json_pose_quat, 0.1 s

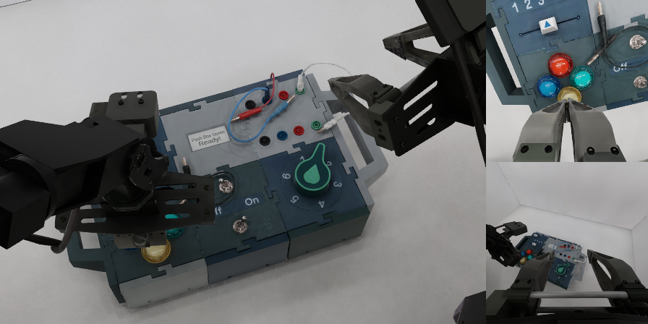R 272 -188 288, 76 32 -56, 38 -93 -2, 70. L 242 57 114, 2 -1 -100, -25 -97 0, 0. Camera -18 30 750, 45 -14 -88, -30 -95 0
{"right": {"position": [0.272, -0.188, 0.288], "rotation": [0.100, -0.867, -0.165, -0.460], "gripper": 0.070}, "left": {"position": [0.242, 0.057, 0.114], "rotation": [0.003, 0.992, -0.125, 0.012], "gripper": 0.000}}

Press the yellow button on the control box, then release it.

{"left": {"position": [0.239, 0.057, 0.100], "rotation": [-0.002, 0.992, -0.127, 0.006]}}
